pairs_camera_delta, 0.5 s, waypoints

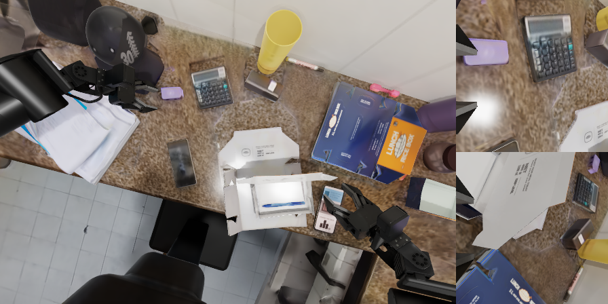R 311 119 572, -36 -58 73, 87 -50 3, 56. L -242 -170 640, 59 4 81, -2 100 -3, 53. Camera 724, 0 -1 -100

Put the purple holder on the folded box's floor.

R: position x=+0 y=+0 z=+0 rotation rx=+0.0 ry=-0.1 rz=+0.0 grip=-1 | L: position x=-21 y=-42 z=+2 rotation rx=+0.6 ry=-0.1 rz=+0.8 grip=+10
